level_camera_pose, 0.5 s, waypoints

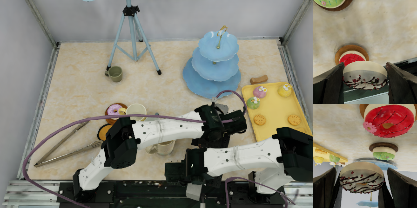R 146 880 286, 23 89 39, -95 11 31, 80. L 156 873 319, 16 94 29, 95 -7 -31, 66. Camera 979, -3 87 49, 100 4 0
R537720322523589539405511531080 L539718330516594529595493469066

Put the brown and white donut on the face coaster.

R538722316524590537409508541080 L535707342517594530595492470063
